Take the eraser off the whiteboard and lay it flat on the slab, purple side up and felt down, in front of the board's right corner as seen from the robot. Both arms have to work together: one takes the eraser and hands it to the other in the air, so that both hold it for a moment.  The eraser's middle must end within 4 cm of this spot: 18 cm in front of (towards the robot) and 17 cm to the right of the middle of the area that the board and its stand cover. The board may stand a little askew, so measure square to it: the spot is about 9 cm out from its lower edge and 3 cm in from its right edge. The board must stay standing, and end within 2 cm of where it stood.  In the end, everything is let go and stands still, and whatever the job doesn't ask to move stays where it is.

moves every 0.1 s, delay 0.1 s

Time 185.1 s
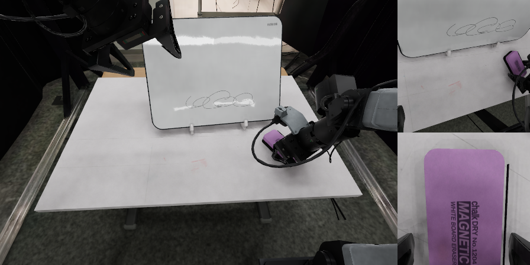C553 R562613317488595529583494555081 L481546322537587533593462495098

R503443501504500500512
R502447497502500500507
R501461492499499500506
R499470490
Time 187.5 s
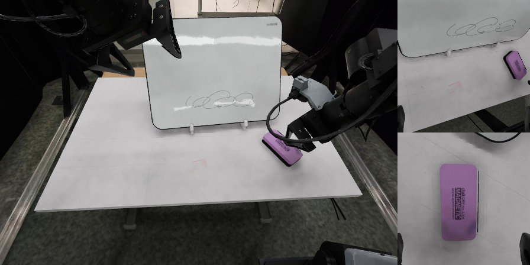C553 R563592317489594531583492555097 L481546322537587533593462495098

hold
hold
hold
hold
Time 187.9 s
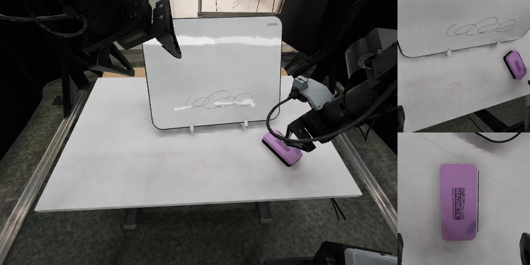C553 R563592317489594531583492555097 L481546322537587533593462495098

done
